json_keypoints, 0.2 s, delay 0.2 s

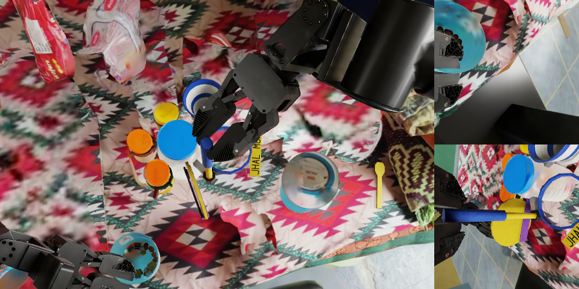R 368 -30 295, -26 68 -69, -93 -36 0, 19. L 216 175 67, -36 -61 -70, -82 57 -8, 7. Camera 158 6 865, 34 -8 -94, -23 -97 0
{"right": {"points": [399.7, -111.7, 377.1, 386.4, -23.3, 294.7, 350.2, -37.1, 294.8]}, "left": {"points": [259.4, 249.0, 151.9, 205.4, 183.0, 66.4, 227.0, 167.9, 68.5]}}

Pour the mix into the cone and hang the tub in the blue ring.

{"right": {"points": [399.8, -111.8, 368.0, 377.8, -26.8, 285.6, 359.1, -33.9, 285.7]}, "left": {"points": [259.4, 249.0, 151.9, 208.0, 181.2, 66.7, 224.3, 169.8, 68.3]}}
